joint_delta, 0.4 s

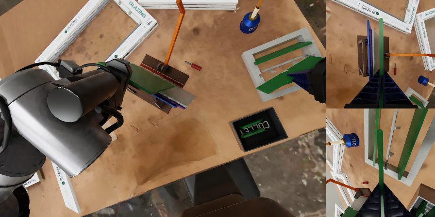R joints 92 -86 -58 -135 -80 12 13, 275 -386 134, 59 12 -80, -79 -8 -60, 7. L joints -99 53 -61 -107 78 89 -28, 447 53 279, 47 -5 -88, 55 -77 34, 7. Camera 258 -78 692, 16 17 -97, -39 -89 -22

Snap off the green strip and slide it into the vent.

R379470592544655602719493 L540474466502446460478493
